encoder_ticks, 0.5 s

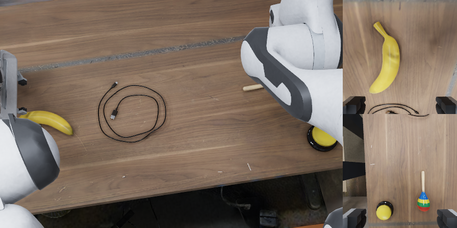R joints -36 -10 33 -134 2 126 -47, 480 -280 304, -1 -7 -100, 100 -4 -1, 77. L joints 11 33 8 -104 -35 125 -1, 608 384 129, 2 -42 -91, 100 -4 4, 76. Camera 27 65 1136, 41 -7 -91, -17 -99 0
1640,1933,2421,519,2068,3478,1508,77,2169,2425,2141,862,1645,3468,2036,76

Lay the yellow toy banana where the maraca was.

1641,1933,2421,519,2068,3478,1508,78,2162,2394,2152,842,1662,3438,2004,78
